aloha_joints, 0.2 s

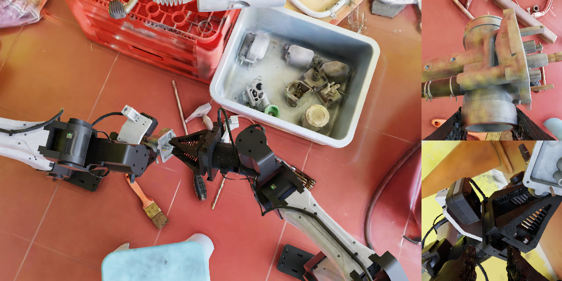R joints 61 80 51 13 -36 112, 119 65 260, -12 96 -24, -50 -27 -82, 27. L joints -77 59 52 -60 -15 -70, 93 135 169, 34 -33 -88, -13 -95 30, 34. Camera -32 -74 1146, 21 9 -97, 38 -93 0
[-1.353, 1.024, 0.914, -1.042, -0.260, -1.229, 0.37, 1.058, 1.389, 0.884, 0.218, -0.629, 1.963, 0.28]

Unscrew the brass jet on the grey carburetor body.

[-1.353, 1.024, 0.913, -1.042, -0.260, -1.231, 0.00, 1.053, 1.413, 0.884, 0.101, -0.570, 1.977, 0.29]
